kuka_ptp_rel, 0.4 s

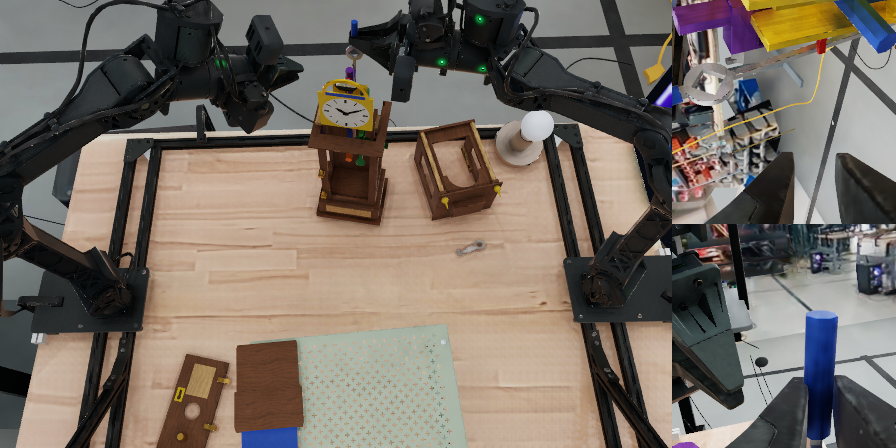R joints -40 95 84 11 -28 6, 273 -15 417, 21 98 0, 97 -21 -11, 9. L joints 36 85 91 -33 9 102, 244 82 384, 40 -79 -46, -8 46 -88, 14. Camera -287 1 1009, 41 3 -91, -1 -100 -4

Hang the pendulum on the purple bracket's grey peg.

R: PTP_REL {A1 0.32, A2 -0.26, A3 -2.07, A4 2.06, A5 0.35, A6 -0.38}
R: GRIP(0.0)
L: GRIP(13.6)
